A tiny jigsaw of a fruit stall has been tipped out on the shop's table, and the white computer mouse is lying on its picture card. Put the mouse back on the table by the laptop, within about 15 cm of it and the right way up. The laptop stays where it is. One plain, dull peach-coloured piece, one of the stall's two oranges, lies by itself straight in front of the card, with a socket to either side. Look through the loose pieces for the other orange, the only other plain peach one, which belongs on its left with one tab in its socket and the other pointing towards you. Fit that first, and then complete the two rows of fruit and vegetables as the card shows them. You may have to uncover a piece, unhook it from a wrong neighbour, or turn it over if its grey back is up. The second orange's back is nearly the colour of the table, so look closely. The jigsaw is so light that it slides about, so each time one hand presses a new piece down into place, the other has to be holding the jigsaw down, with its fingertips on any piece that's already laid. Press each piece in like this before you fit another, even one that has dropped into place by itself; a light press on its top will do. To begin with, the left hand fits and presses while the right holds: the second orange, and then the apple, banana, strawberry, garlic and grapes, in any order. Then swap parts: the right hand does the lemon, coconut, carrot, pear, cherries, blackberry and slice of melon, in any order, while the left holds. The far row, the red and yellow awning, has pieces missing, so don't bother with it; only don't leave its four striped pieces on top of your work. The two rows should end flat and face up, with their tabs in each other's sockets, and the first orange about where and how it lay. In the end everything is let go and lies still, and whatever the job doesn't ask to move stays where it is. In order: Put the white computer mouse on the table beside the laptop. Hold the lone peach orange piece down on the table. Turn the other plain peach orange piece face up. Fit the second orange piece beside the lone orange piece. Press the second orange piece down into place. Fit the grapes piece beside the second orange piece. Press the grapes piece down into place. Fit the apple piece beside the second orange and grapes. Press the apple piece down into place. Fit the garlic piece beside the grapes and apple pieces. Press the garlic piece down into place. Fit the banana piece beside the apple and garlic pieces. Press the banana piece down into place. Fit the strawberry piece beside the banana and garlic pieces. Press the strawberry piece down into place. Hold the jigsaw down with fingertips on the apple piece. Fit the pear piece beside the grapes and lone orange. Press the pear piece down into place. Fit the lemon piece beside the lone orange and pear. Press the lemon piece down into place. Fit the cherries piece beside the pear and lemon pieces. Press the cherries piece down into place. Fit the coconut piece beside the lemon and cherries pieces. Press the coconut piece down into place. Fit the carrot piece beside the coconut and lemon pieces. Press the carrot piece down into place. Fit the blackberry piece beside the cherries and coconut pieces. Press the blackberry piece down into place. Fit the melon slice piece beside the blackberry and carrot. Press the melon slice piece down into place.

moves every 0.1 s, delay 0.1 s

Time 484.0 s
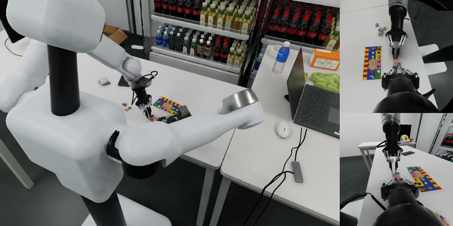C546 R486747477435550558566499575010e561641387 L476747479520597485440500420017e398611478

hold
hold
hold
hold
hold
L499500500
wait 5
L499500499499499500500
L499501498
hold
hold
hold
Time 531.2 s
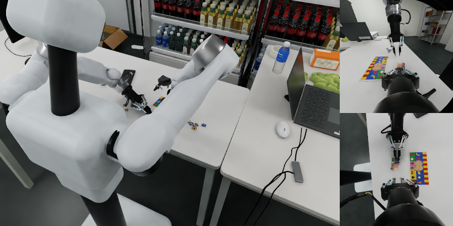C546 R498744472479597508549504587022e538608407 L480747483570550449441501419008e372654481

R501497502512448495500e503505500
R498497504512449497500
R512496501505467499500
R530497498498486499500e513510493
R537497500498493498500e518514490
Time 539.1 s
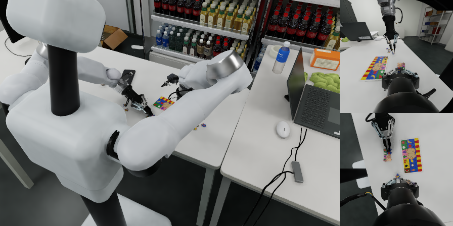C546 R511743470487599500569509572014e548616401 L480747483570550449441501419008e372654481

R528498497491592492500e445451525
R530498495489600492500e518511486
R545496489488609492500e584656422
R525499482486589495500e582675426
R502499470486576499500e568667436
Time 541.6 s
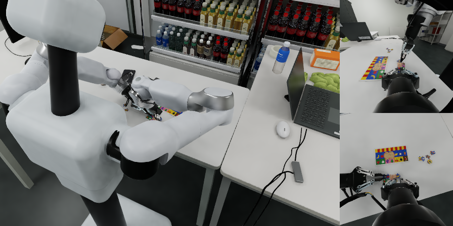C546 R488746473517597520576500435014e545656404 L480747483570550449441501419008e372654481

hold
hold
R499502498499504500500
R499502497499506500500
R498501498499504500500
hold
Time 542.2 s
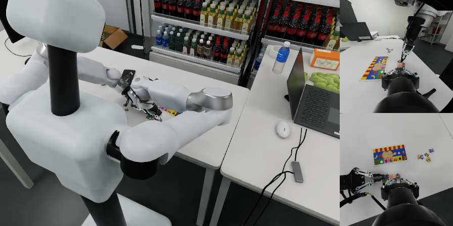C546 R488747473518597518573499431014e544657405 L480747483570550449441501419008e372654481

hold
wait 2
R499500500500500500506
R499500500500500500506
hold
hold
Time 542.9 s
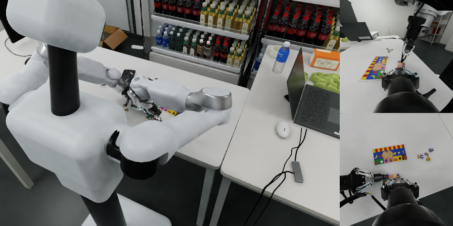C546 R488747473518597518572499431018e544657405 L480747483570550449441501419008e372654481

hold
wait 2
R500496500
R500492500
R502495503501500500488
R505500506501500500488
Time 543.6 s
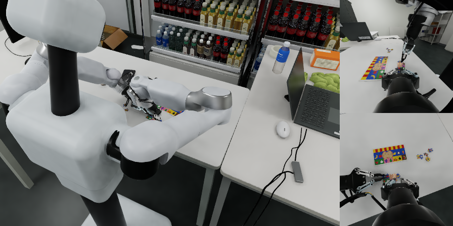C546 R488745473518597518572499431017e544656406 L480747483570550449441501419008e372654481

R507503506500500500492
R506502504
R503502501
R502503500
R502504500
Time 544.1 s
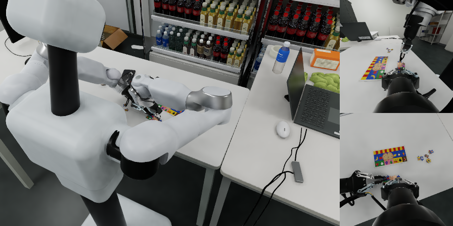C546 R489746474518597518572500431004e544656405 L480747483570550449441501419008e372654481

R502505500
R502505499
R502504498
R502503498
R502502499
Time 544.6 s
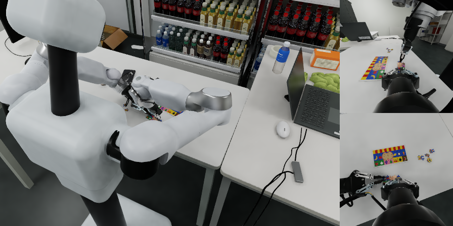C546 R489747474518597518572500430004e545657405 L480747483570550449441501419008e372654481

R502502499
R502501499
R502501499
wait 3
R501495504501500500500
R501489508503500500500
R513487506501496505528
R525488502499491510528
R537490501499493510519
R534492500499495508505
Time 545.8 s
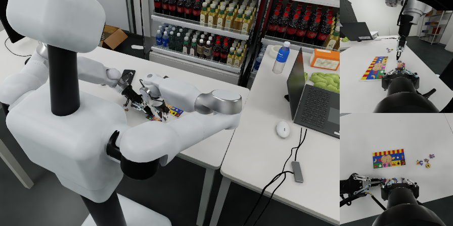C546 R497745475509598519577505437028e551655398 L480747483570550449441501419008e372654481

R534493500499495507500e519505468
R524494503500497505500e512509477
R509497503501480499500
R497497503501459494500
R499497501501453492500
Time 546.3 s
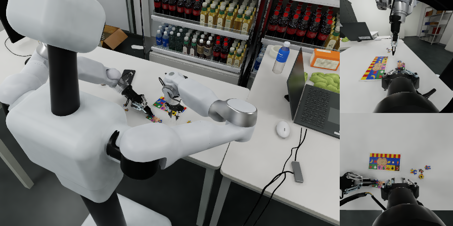C546 R507743474499598518591508460030e558651387 L480747483570550449441501419008e372654481

R501497502501453491500
R507496501501452489500e461372545
R514496499501447486500e453394539
R519497496500443485500e460429525
R515497494499442485500e466452518
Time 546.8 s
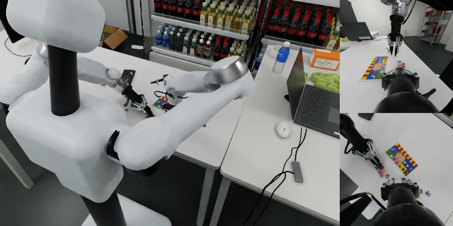C546 R504743476496598520593496538030e550619398 L480747483570550449441501419008e372654481

R525498494499460493500e483470505
R534499495499480501500e496482495
R539499499500494504500
R529498501500497504500
R515498502
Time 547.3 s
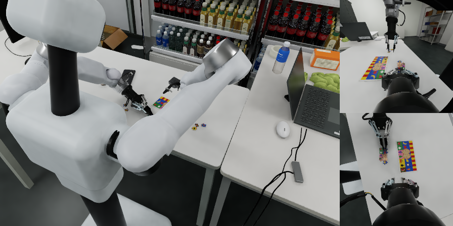C546 R517744473490598516564494576030e545607400 L480747483570550449441501419008e372654481

R510499503501497503500
R509499502500495505500e501501500
R515501502500497505500e502503499
R512501502501497504500
R509500502500497503500
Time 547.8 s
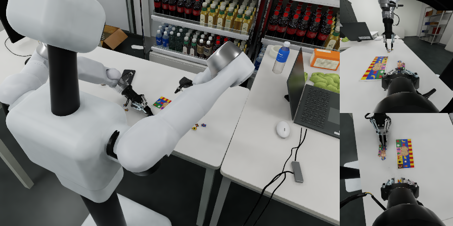C546 R523744473482597516560498580030e547608398 L480747483570550449441501419008e372654481

R505500502
R504500503
R504501501
R504502501
R502502502
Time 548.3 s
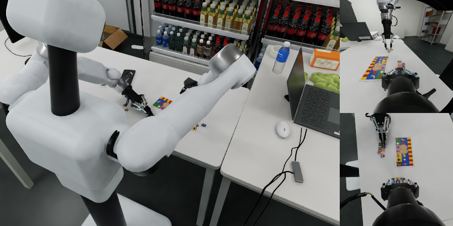C546 R526745473480597515559500581030e548610398 L480747483571550449441501419008e372654481

R499502502
R498501502
R498500502
R498499502
R498498502
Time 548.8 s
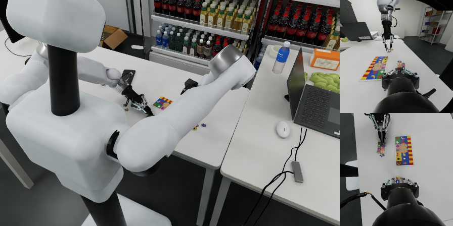C546 R527746473480597515559500581030e548611398 L480747483571550449441501419008e372654481

R499499502
R499499502
R499499502
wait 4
R500502500
R501504500
R501506499
R501506499
R500504499
